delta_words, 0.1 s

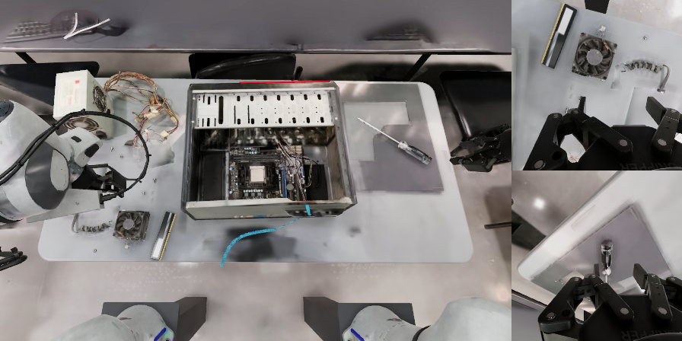R 560 665 286, -26 94 23, -64 2 -77, 55. L -380 689 164, 2 99 -13, -98 -1 -21, 88. Camera 797, 1 94 33, 100 -1 0

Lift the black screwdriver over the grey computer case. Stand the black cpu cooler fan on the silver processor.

R right 6 down 15 away 13 ccw 4 tipleft 2 close 1 L right 20 up 10 near 24 cw 6
